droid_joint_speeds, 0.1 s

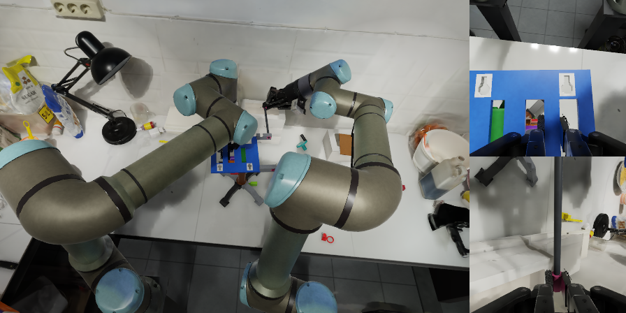R joints 74 -72 88 -107 -46 -15, 671 -130 278, 19 67 -72, -7 74 67, 13. L joints 50 -82 89 -88 -100 -43, 439 12 266, -25 -2 -97, -8 100 0, 19. Camera -96 -38 1053, 56 2 -83, 6 -100 2

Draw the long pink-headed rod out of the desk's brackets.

[0.01, 0.05, -0.07, 0.01, 0.00, 0.01, 1.00, 0.00, 0.00, 0.00, 0.00, 0.00, 0.00, 1.00]
